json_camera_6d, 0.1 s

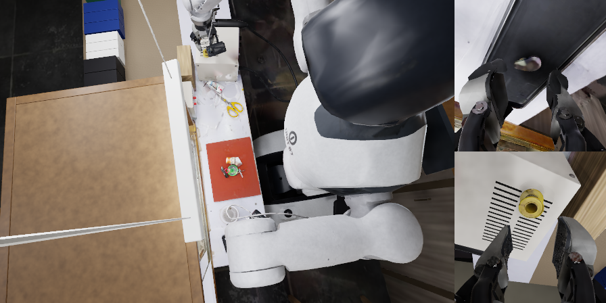R -92 -436 1010, 0 24 97, -93 37 -9, 42. L 67 360 997, 0 24 97, 77 62 -15, 36. Camera 1094, 0 -24 -97
{"right": {"position": [-0.092, -0.436, 1.010], "rotation": [0.379, 0.898, -0.224, -0.925, 0.369, -0.089], "gripper": 0.042}, "left": {"position": [0.067, 0.360, 0.997], "rotation": [0.639, -0.746, 0.187, 0.769, 0.621, -0.151], "gripper": 0.036}}

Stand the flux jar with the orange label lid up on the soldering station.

{"right": {"position": [-0.092, -0.436, 1.010], "rotation": [0.379, 0.898, -0.223, -0.925, 0.369, -0.088], "gripper": 0.042}, "left": {"position": [0.066, 0.356, 0.982], "rotation": [0.641, -0.743, 0.190, 0.767, 0.623, -0.152], "gripper": 0.036}}
